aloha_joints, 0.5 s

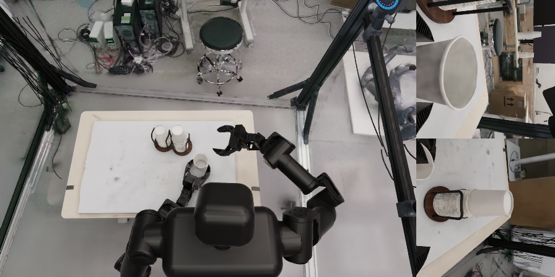R joints -31 -42 42 -112 -34 31 37, 447 8 200, 21 88 -43, 97 -23 0, 94. L joints 23 20 -26 -103 6 -8 8, 382 63 50, 90 -39 -21, -40 -92 0, 75. Camera -21 49 1342, 39 -1 -92, -1 -100 1
[0.398, 0.357, -0.455, -1.806, 0.097, -0.132, 0.134, 0.79, -0.533, -0.731, 0.739, -1.956, -0.587, 0.546, 0.641, 1.00]

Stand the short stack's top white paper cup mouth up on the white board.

[0.674, 0.521, -0.371, -2.230, 0.120, 0.002, 0.199, 1.00, -0.533, -0.731, 0.739, -1.956, -0.587, 0.546, 0.641, 1.00]
